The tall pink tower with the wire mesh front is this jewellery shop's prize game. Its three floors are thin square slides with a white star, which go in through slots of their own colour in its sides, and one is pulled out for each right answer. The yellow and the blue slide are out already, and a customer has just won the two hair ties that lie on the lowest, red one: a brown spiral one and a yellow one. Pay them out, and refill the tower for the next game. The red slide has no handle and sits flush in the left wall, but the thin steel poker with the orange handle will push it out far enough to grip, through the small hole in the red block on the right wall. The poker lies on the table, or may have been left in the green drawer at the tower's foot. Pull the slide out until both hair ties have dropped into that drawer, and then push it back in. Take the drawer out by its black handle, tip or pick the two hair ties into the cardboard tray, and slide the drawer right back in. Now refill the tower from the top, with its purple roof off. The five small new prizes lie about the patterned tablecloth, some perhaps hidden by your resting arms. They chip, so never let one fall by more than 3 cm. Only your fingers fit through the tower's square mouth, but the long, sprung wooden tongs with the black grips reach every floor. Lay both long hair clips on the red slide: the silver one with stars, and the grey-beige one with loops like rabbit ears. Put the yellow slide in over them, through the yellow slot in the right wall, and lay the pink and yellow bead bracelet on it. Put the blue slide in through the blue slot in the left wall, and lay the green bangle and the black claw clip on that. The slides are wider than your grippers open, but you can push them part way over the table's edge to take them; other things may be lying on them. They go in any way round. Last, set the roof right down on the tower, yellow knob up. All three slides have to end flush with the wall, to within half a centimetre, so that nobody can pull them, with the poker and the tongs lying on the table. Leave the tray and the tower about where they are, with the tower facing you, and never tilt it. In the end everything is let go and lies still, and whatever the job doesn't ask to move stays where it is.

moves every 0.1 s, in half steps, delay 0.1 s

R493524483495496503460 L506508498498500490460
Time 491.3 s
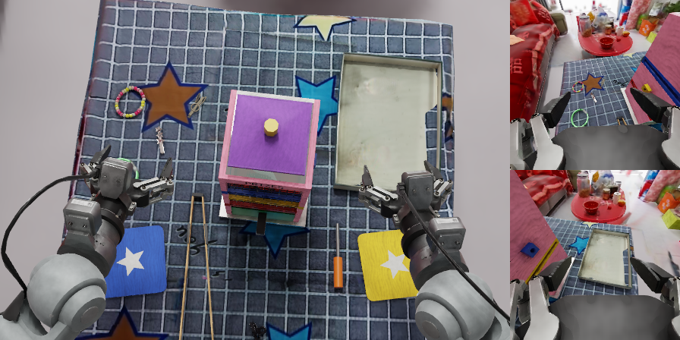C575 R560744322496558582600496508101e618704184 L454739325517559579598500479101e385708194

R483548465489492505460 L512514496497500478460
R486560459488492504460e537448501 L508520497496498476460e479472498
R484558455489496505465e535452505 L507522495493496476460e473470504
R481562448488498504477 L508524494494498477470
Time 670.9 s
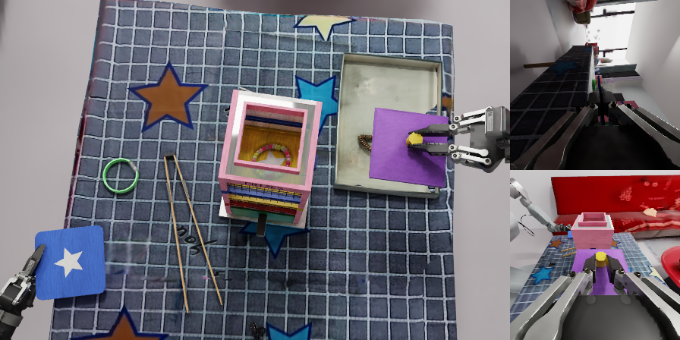C575 R559716320410541515516498599020e636680222 L402785292542502591501400502004e384702186

L560438555503510498496
L553450548503508498496e494490502
L549460546502506499496e498496501
L531470530
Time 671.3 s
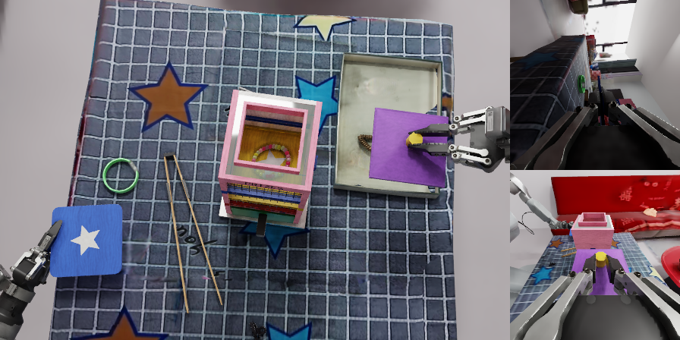C575 R559716320410541515516498599020e636680222 L413775302548502588501400502004e380697187

L529470531503504501496
L536468541501506502496
L547456550503506501496
L530470533
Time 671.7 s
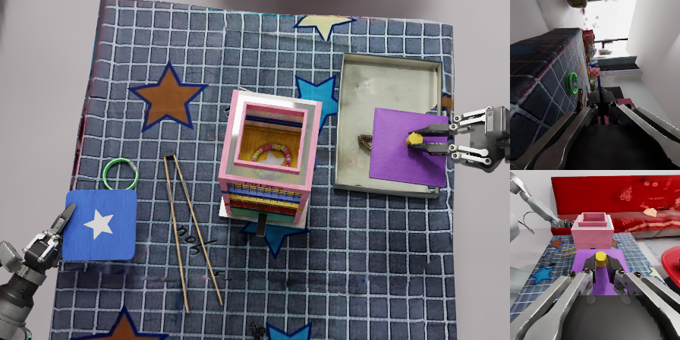C575 R559716320410541515516498599020e636680222 L422769310551502586501400502004e379697188

L532470532502504499496
L537470540500506500496
L549456549503508501497
L532470532
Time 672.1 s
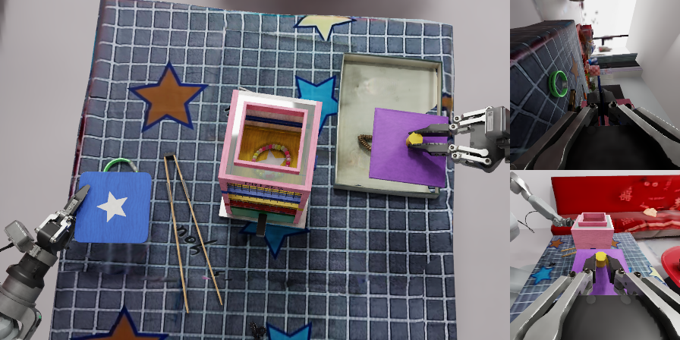C575 R559716320410541515516498599020e636680222 L429763317554502584501400502004e378697191

L532470532502504499496
L539470539500506500496
L548456547503506498496e505518518
L532470532e507516510
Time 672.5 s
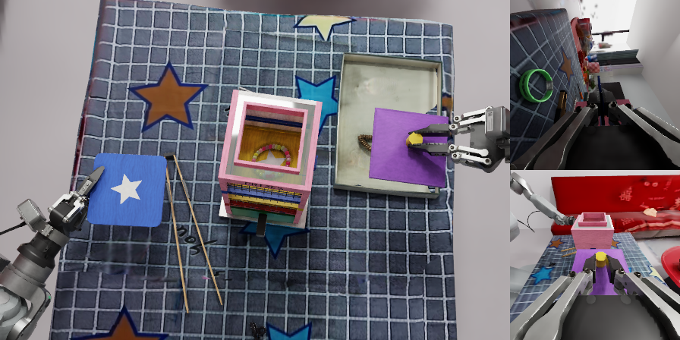C575 R559716320410541515516498599020e636680222 L436758324557502582501400502004e378699194

L532472532502504499496
L539470539501506502496
L548456547503508501496
L532470532
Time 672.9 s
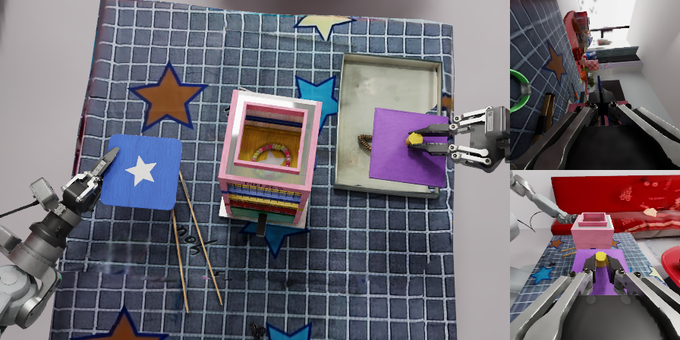C575 R559716320410541515516498599020e636680222 L442754330560502580502400502004e379701197

L533470530502504499496
L540474533500504500496
L544464535503506498496
L534472528
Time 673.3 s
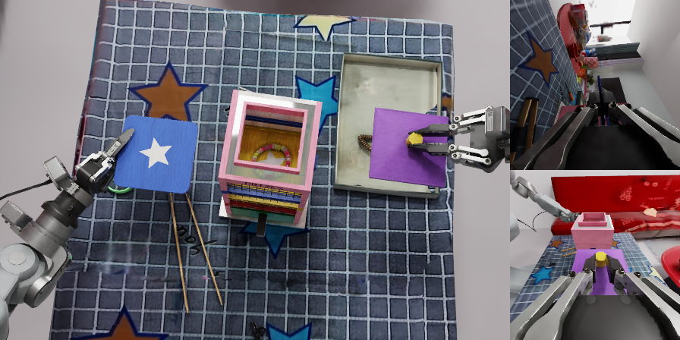C575 R559716320410541515516498599020e636680222 L450748337562502578502400501004e379704201

L530484516
L529490507
L528494502
L523494501
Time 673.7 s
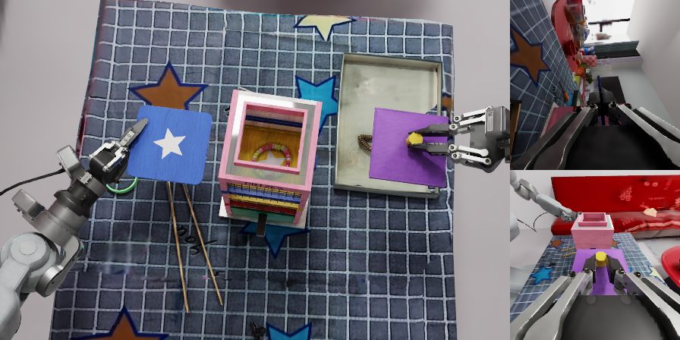C575 R559716320410541515516498599020e636680222 L456746340563501578501400501004e381707203

L518494502
L516494501
L516494501
L517496503
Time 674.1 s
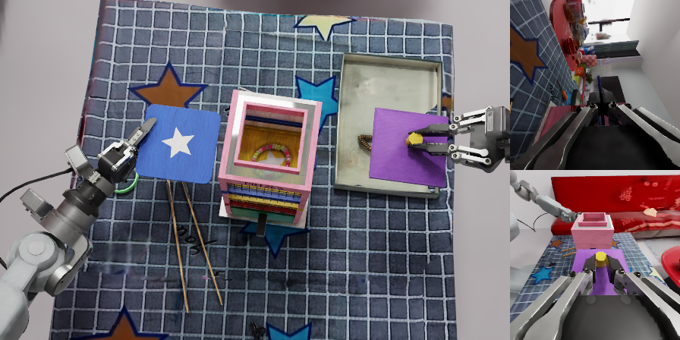C575 R559716320410541515516498599020e636680222 L459745340563501578501400501004e382708203

L514496503
L508496502
L504496502
hold
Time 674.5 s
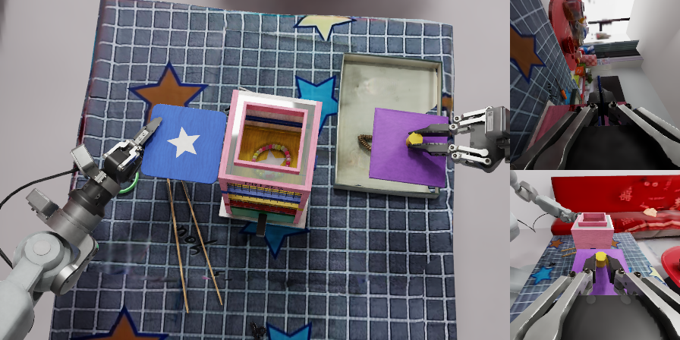C575 R559716320410541515516498599020e636680222 L461745340563501577501400501004e383709204

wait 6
L507500500500504500496
L514500500
L510502500
L509502499
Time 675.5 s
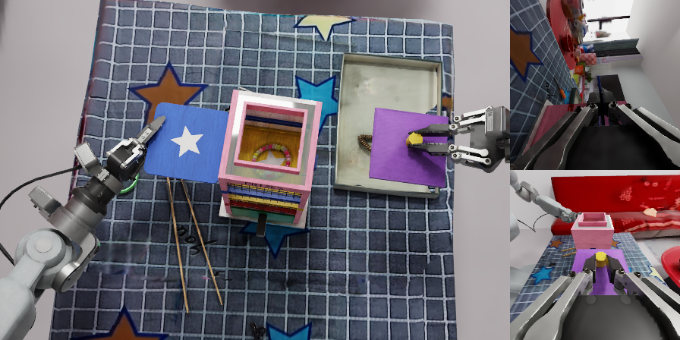C575 R559716320410541515516498599020e636680222 L463745340565501576501400500004e383710205

L512500499
L510500498
L512500496
L513500498
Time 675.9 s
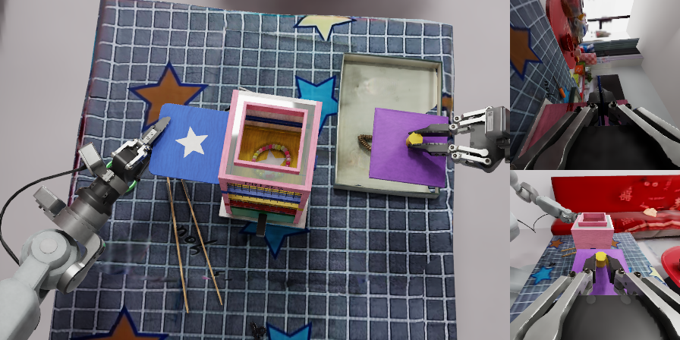C575 R559716320410541515516498599020e636680222 L465745340564501577501400500004e384710205

L512500496
L506500498
L506500498
L505500497
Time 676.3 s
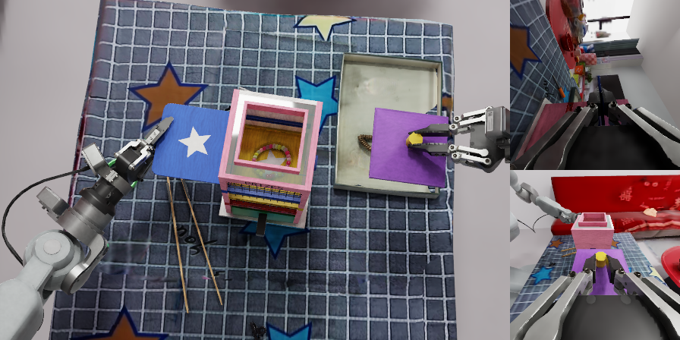C575 R559716320410541515516498599020e636680222 L466745340564501577501400500004e385711205

L505500497
L503500498
L503500498
L505500497
L505500497
L503500498
L503500498
L505500497
L505500497
L503500498
L530502494
L554502490
L545500488
L538500491
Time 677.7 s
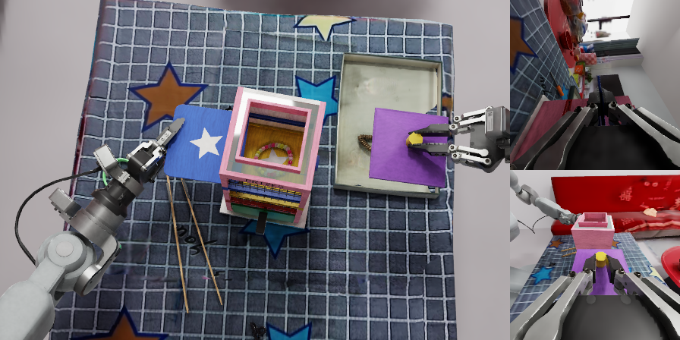C575 R559716320410541515516498599020e636680222 L472745339564501577501400500004e387713205

L540502491
L542502490499504498496
L524500493
L524500493
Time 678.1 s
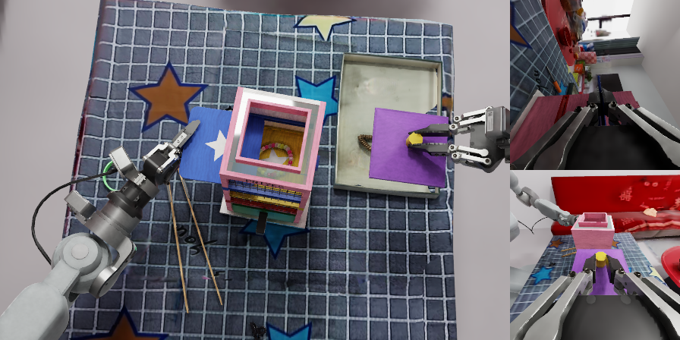C575 R559716320410541515516498599020e636680222 L479745338565501576501400501004e389716205

L524502493
L524502493
L520502494
L518500495
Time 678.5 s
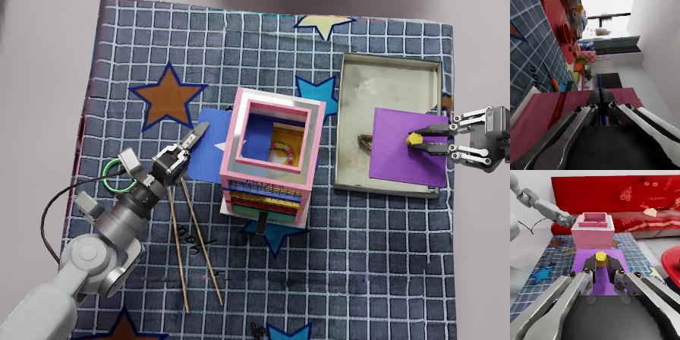C575 R559716320410541515516498599020e636680222 L482745338565501576501400500004e391717205

L520500494
L520500494
L515502494
L511502495
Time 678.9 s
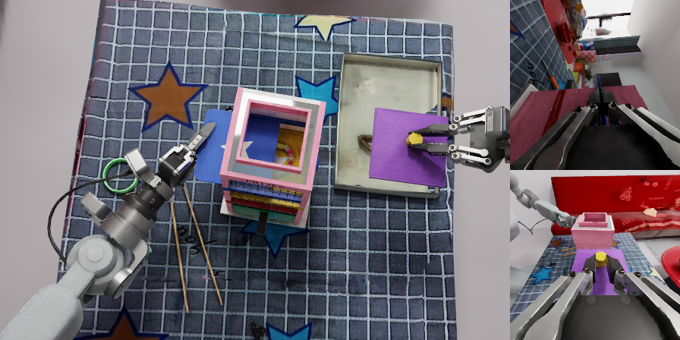C575 R559716320410541515516498599020e636680222 L485745337565501576501400500004e392718205

L505502497
L503502498
L503502498
L503502498
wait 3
L501500497500500500514
L501500497500500500511
L500500500500500500509
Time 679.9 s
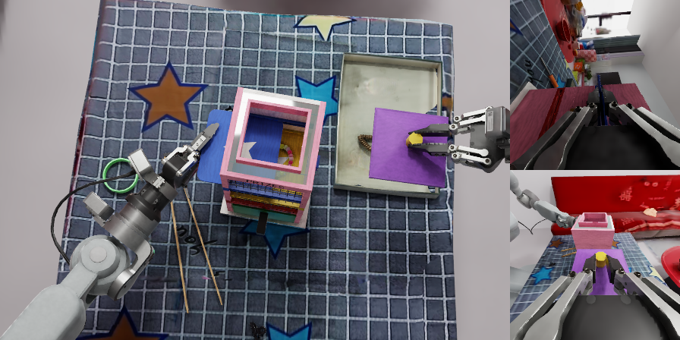C575 R559716320410541515516498599020e636680222 L486745336566501576501400501009e392719205

L495498503
L495498503
L495498503
L493498505
L477498502
L461500500
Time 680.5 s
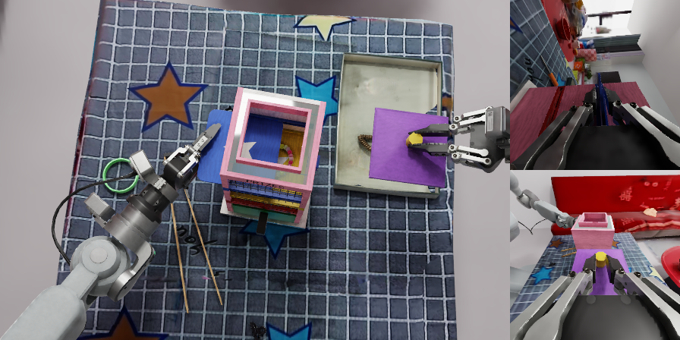C575 R559716320410541515516498599020e636680222 L486745336566501575500400501014e392718205

L459502487498496501500
L467502477
L476500476500496500500
L483498490
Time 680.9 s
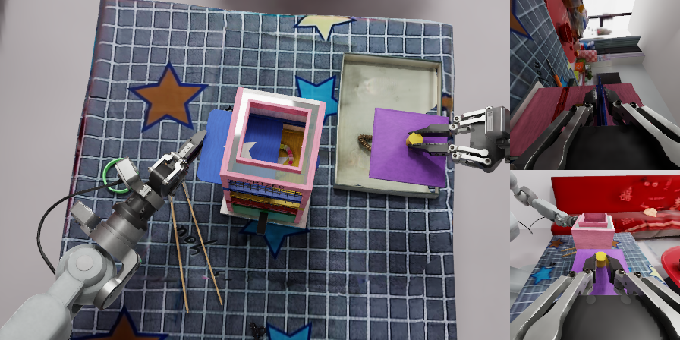C575 R559716320410541515516498599020e636680222 L480745333565501576501400501014e388714202

L487498492
L486496490
L485500489
L486500490
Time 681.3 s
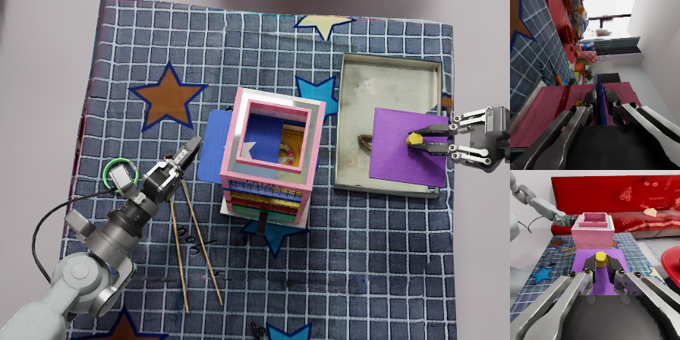C575 R559716320410541515516498599020e636680222 L478745330564501576501400501014e387712199

L484498491501496502500
L484498491
L490498492
L492498498
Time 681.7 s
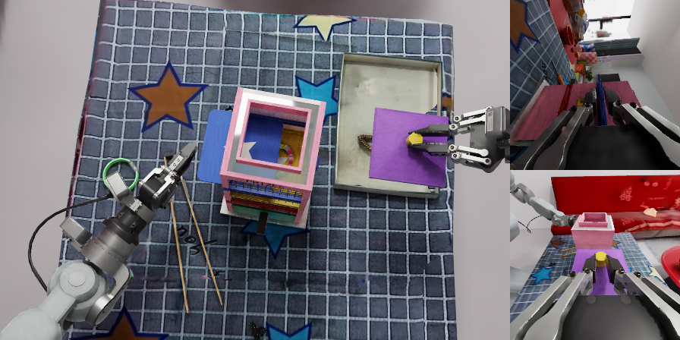C575 R559716320410541515516498599020e636680222 L476746327564502577501400501014e386710197

L494496502
L495496503
L495498503
L495498503
L495498503
L495498503
L495498503
L495498503
L497498502
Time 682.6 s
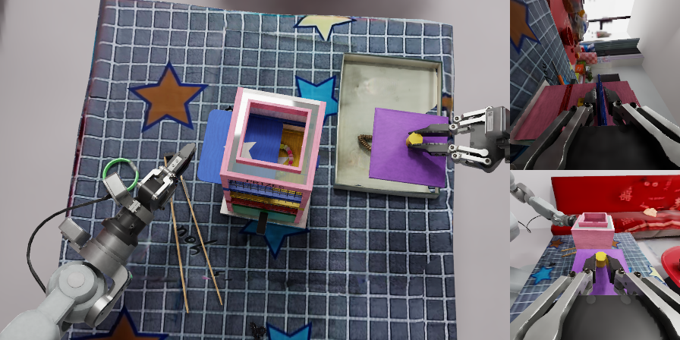C575 R559716320410541515516498599020e636680222 L475745327563501577501400501014e386710197

hold
hold
hold
L498500501500500500485
L500500500500500500485
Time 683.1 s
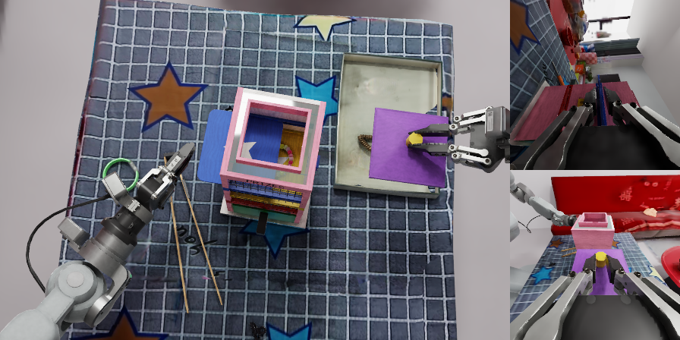C575 R559716320410541515516498599020e636680222 L475745328563501578501400501011e386710197

L500500500500500500493
hold
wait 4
L508500497
L515500497
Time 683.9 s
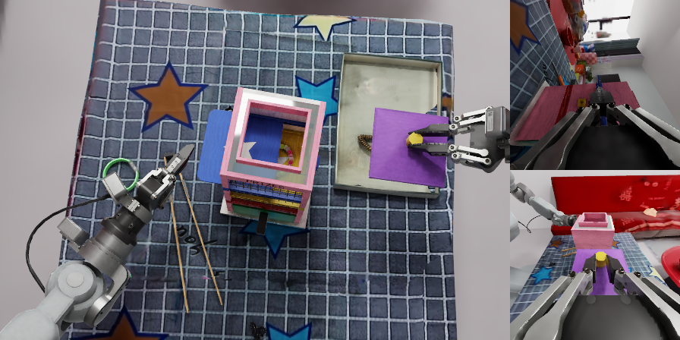C575 R559716320410541515516498599020e636680222 L475745328563501578502400501000e386710197

L521500495
L522500497
L528500495
L537498494
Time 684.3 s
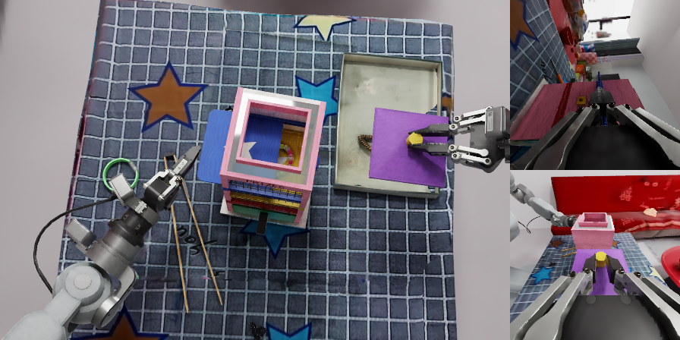C575 R559716320410541515516498599020e636680222 L479746327563502578502400501000e388712197

L539498493
L537496494
L524498496
L521498495
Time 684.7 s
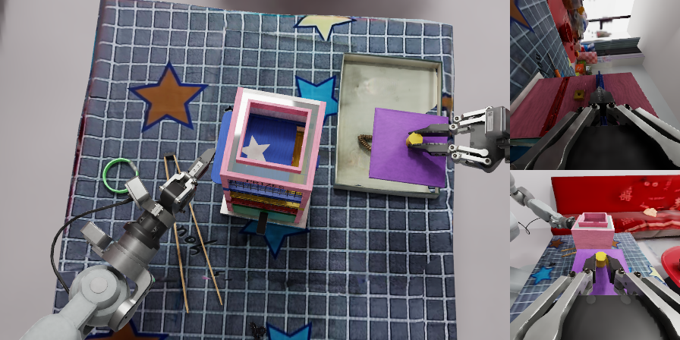C575 R559716320410541515516498599020e636680222 L485745326563502578502400501000e390715197

L519500496
L522498497
L518498497
L513498498
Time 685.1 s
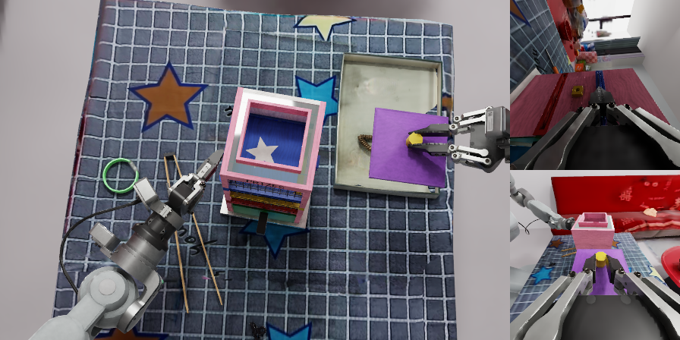C575 R559716320410541515516498599020e636680222 L489745325563502578501400501000e392716197

L513498498
L515498497
L515498497
L510498498
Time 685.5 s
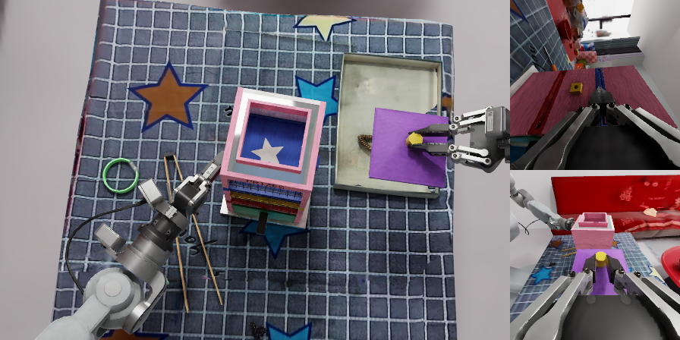C575 R559716320410541515516498599020e636680222 L490745325563502578501400501000e393717197

L508498497
L508498497
L508498497
L508498497
L508498497
L505498497
L505498497
L505500497
L505500497
L505498497
L505498497
L505500497
L477502492499504498540
L446504486497508499540
L440510491496504505540
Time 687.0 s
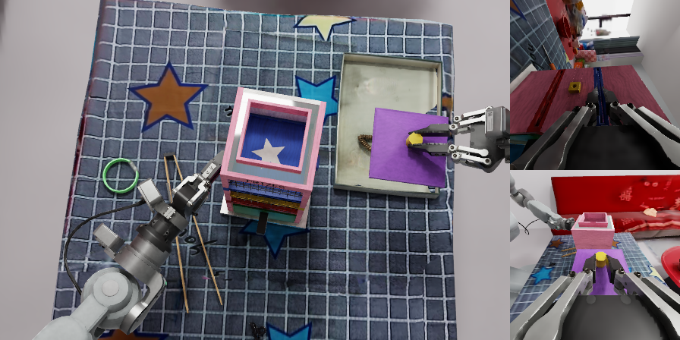C575 R559716320410541515516498599020e636680222 L487745323565501576500400502028e390714198

L456516511492514510534
L473518524488528511522
L468518544489530515511
L472520547487528516500
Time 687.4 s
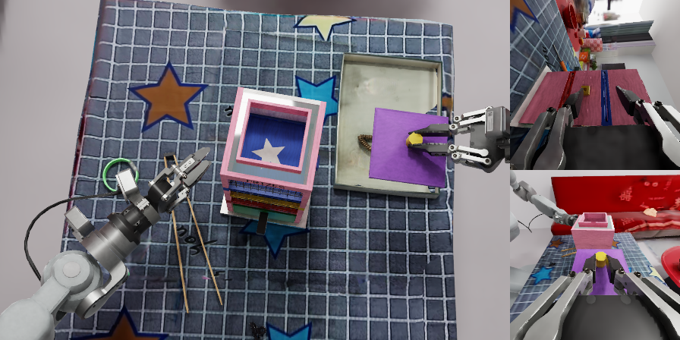C575 R559716320410541515516498599020e636680222 L482748325575510565506401509060e382708203

L474518543484524519500
L477518538483522521500
L484516533483520524500
L484516530481518525500
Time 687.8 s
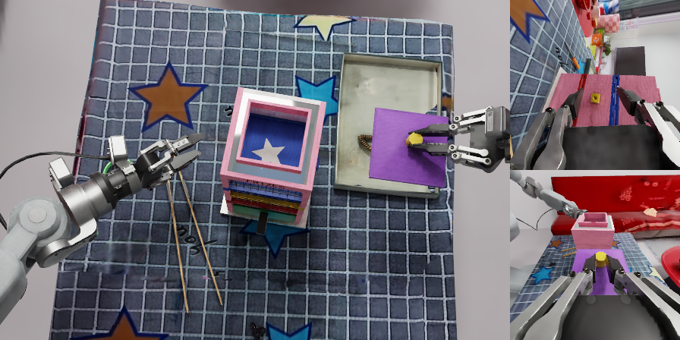C575 R559716320410541515516498599020e636680222 L477754332583532545525405521061e377703219

L488512525481514525500e483468573
L490512524481512528500e485466574
L493514517482512530500
L495508518483510529500
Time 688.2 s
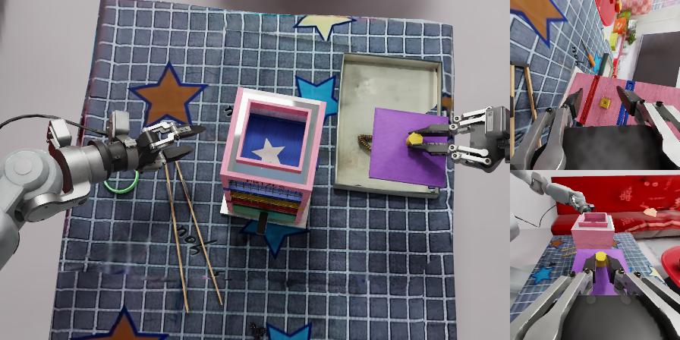C575 R559716320410541515516498599020e636680222 L476757335579552531543415530061e375699231

L495510513482508530500
L495508511484508530500e512488567
L495510506486508532500e513488564
L493516500486508532500
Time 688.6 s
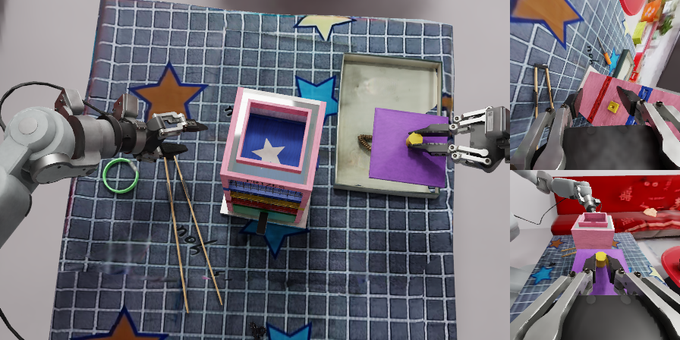C575 R559716320410541515516498599020e636680222 L474760336564575516566435538061e379698245

L492518496488510532500
L487520492490510534500
L487520485491510533500
L485524479493510532500
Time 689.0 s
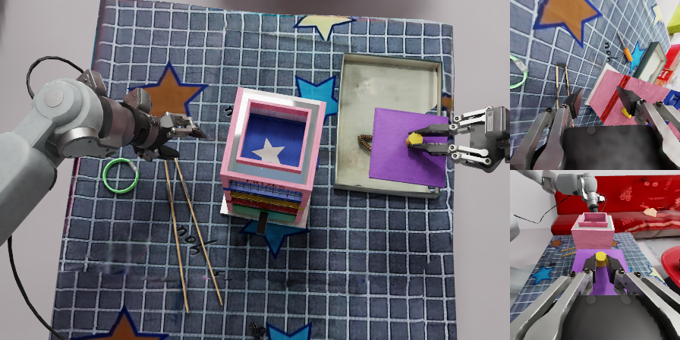C575 R559716320410541515516498599020e636680222 L471765333544589505582457537061e383698255

L482528471494512533500
L483528468497514534500
L483526465497512531500e508478533
L486524466498510526500e503470532
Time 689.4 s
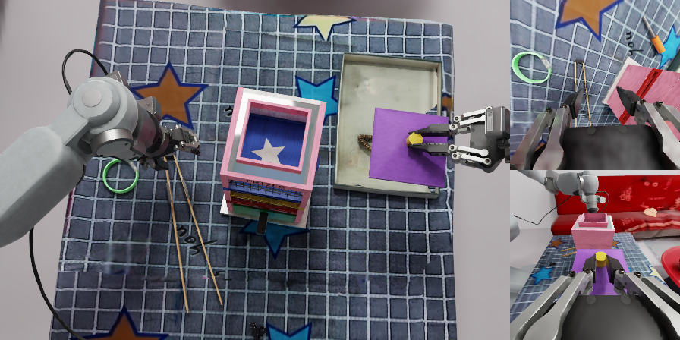C575 R559716320410541515516498599020e636680222 L468770327522598499593479530061e387698262

L482520474499510523500
L485516479500508517500
L493512483501506512500e499476520
L494510485500504510500e496468522
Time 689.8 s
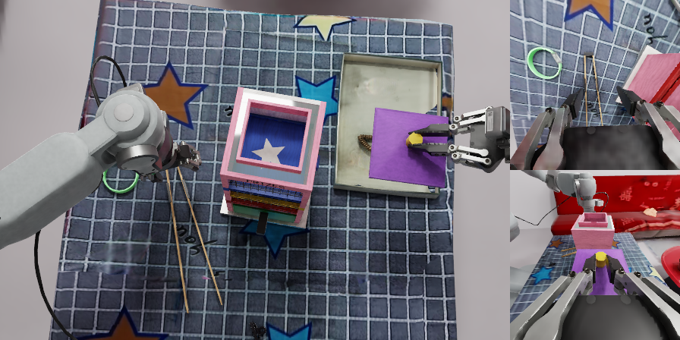C575 R559716320410541515516498599020e636680222 L465773322510600498596491525061e388695266

L488508489500504510500
L490508490501502509500
L493506490501502509500
L496506488500504507500e499472520
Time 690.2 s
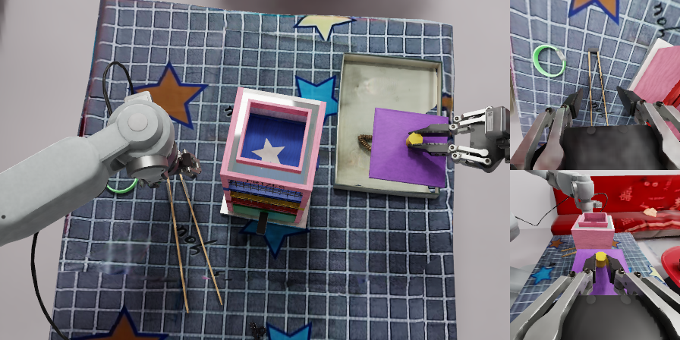C575 R559716320410541515516498599020e636680222 L463775320503600498597498522061e388691269

L496506491499502506500e499466523
L492502498
L496500501
hold
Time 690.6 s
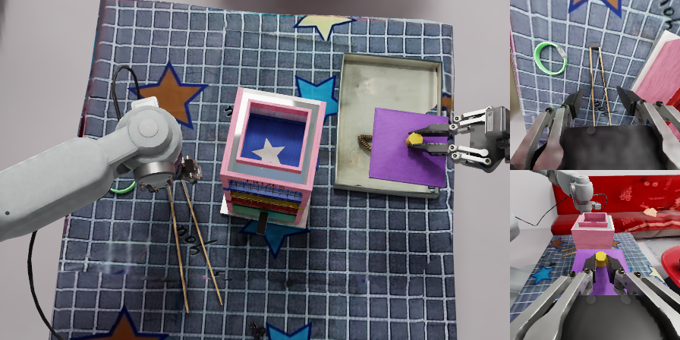C575 R559716320410541515516498599020e636680222 L463776318499600498598501520061e388688271

hold
L498522501
L497540499500496500500
L497534495
L498528497e502492506
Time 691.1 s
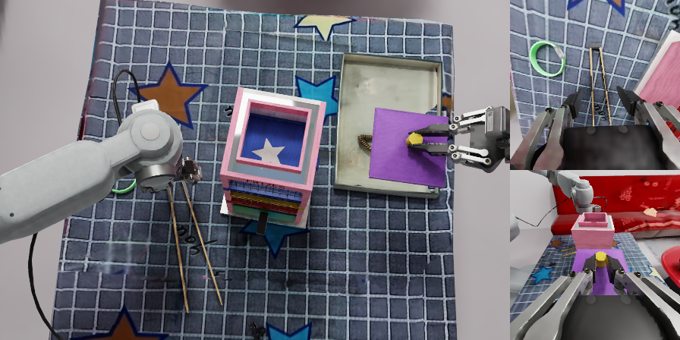C575 R559716320410541515516498599020e636680222 L463780318499600498598501522061e388688271

L500526500500496500500e501488509
L496526498
L497522499
L499514498
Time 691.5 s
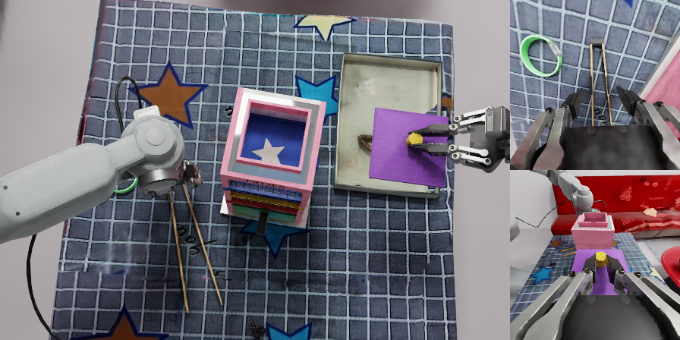C575 R559716320410541515516498599020e636680222 L462785318499600498597501523061e389688272

L499514498
L500514500e501490509
L499512498e501488509
L498510501
